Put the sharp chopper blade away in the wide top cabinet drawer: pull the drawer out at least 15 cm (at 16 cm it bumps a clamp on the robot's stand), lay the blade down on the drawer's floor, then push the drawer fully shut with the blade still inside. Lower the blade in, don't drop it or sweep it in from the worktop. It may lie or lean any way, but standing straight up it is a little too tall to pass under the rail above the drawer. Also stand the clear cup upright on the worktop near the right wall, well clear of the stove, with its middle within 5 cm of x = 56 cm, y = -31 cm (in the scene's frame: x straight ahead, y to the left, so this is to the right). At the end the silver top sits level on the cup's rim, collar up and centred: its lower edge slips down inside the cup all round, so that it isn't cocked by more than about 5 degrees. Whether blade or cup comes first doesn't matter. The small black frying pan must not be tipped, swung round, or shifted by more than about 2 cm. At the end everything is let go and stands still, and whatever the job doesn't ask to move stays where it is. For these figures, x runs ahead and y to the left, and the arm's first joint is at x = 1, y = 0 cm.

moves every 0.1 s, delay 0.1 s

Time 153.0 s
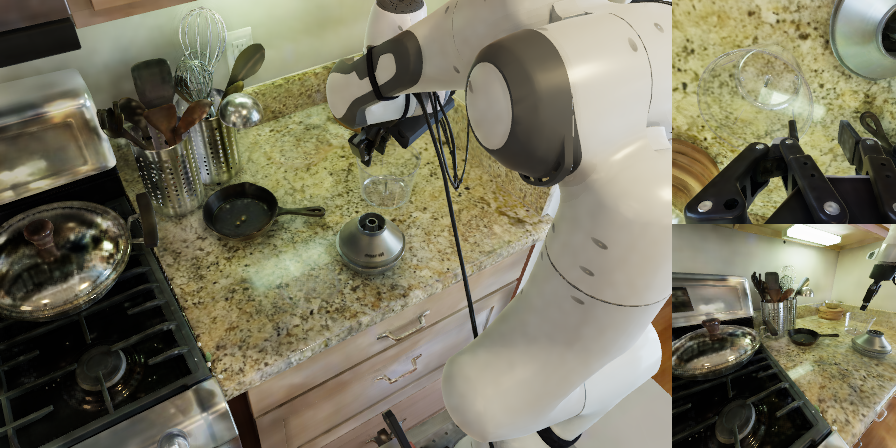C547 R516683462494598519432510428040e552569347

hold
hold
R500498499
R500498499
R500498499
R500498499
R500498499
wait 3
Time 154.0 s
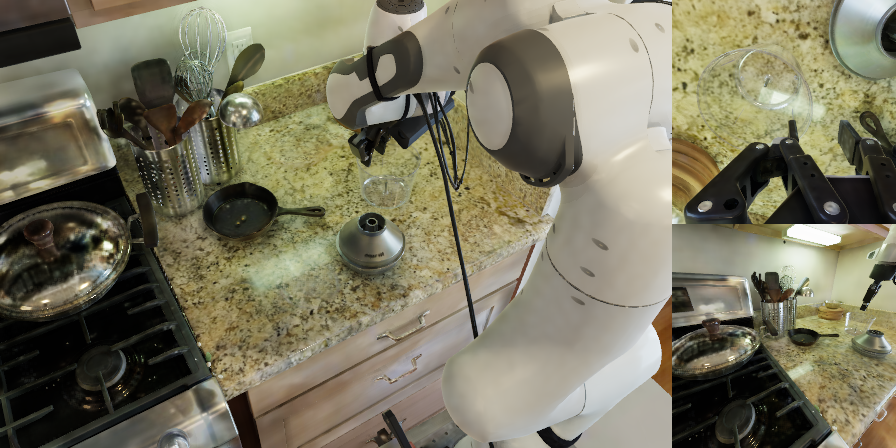C547 R516683461494598519432510428040e552569347

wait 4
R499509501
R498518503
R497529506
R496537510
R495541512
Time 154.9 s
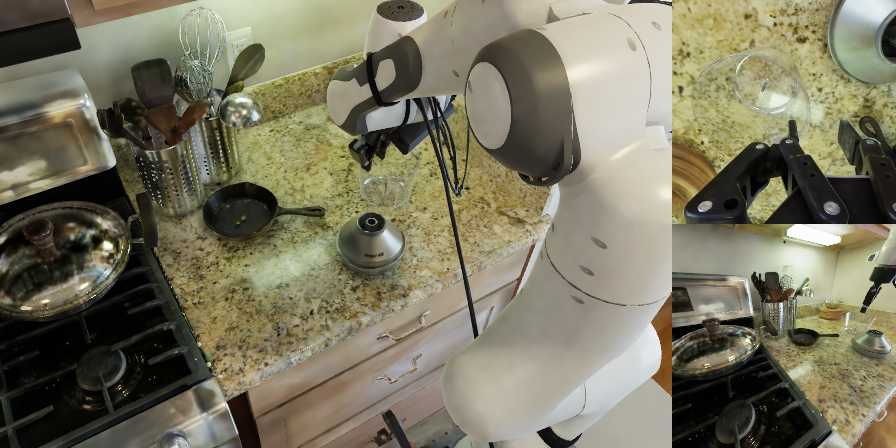C547 R516686461494598519432510428040e551569348

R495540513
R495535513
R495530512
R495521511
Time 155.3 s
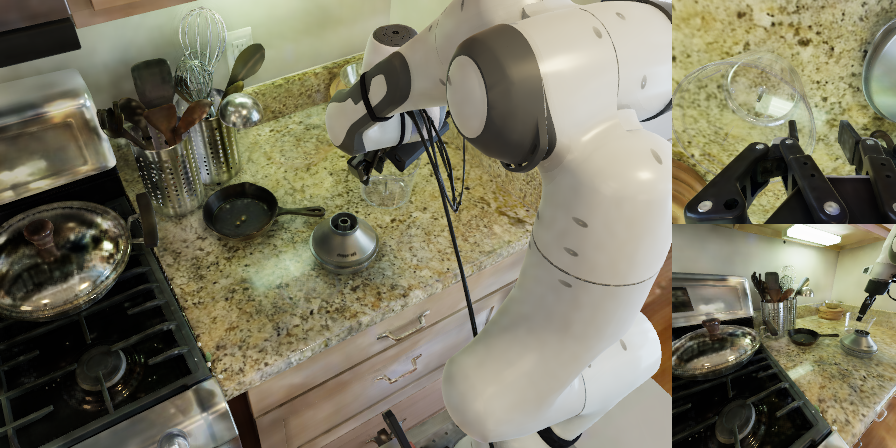C547 R515697462495598519432510427040e549571355

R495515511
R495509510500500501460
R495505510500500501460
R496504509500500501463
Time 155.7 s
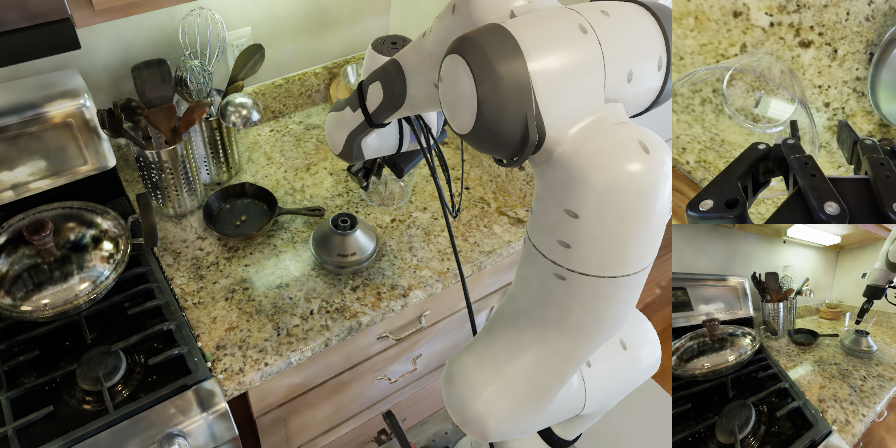C547 R515700462495598519432510427033e548572357

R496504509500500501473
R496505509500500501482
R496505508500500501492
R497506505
